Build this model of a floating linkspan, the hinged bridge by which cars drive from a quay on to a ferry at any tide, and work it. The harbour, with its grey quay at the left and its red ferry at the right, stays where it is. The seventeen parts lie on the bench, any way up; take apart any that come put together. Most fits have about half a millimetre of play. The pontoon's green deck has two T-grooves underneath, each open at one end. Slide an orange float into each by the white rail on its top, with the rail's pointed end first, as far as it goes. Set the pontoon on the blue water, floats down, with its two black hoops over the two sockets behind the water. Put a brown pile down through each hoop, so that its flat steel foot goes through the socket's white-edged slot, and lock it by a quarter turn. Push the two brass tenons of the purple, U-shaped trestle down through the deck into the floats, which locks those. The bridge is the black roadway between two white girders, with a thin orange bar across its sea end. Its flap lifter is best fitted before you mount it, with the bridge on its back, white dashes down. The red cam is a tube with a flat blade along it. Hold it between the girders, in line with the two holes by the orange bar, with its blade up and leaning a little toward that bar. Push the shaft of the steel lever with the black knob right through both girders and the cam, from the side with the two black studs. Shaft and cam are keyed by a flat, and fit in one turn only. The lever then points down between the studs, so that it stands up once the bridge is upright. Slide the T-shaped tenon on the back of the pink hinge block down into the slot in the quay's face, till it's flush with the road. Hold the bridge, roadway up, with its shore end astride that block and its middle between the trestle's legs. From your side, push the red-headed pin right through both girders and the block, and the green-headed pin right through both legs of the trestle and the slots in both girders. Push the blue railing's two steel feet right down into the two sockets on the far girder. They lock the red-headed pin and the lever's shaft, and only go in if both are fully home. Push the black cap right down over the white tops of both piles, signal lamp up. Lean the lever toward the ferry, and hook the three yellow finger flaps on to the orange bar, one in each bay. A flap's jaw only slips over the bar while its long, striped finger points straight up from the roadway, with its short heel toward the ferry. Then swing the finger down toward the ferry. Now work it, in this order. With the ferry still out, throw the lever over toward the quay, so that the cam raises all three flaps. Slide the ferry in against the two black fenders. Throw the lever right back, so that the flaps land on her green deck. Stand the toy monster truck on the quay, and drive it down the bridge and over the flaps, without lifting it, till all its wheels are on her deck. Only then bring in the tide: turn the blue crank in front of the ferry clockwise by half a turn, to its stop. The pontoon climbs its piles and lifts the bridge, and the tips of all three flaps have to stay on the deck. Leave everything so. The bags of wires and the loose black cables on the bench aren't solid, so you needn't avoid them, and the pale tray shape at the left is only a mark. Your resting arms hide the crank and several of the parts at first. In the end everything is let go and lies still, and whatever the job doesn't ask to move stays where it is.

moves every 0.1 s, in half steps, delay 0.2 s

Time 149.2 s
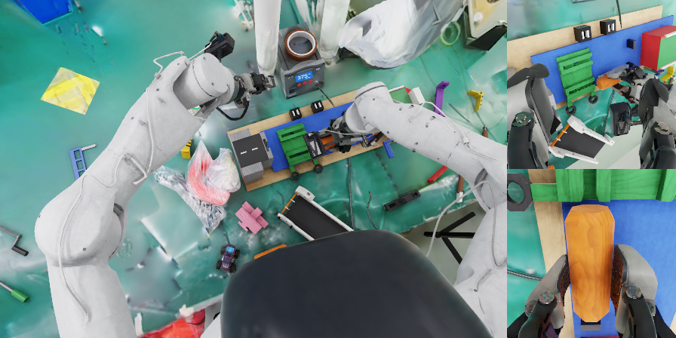C577 R557752325477597495469497595035e619655275 L507702346548581534582445516070e436639258

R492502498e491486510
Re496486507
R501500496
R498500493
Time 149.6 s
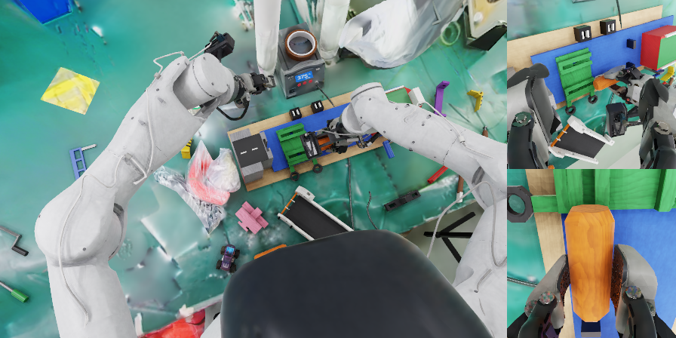C577 R555752325477597495470498595035e618654276 L507702346548581534582445516070e436639258

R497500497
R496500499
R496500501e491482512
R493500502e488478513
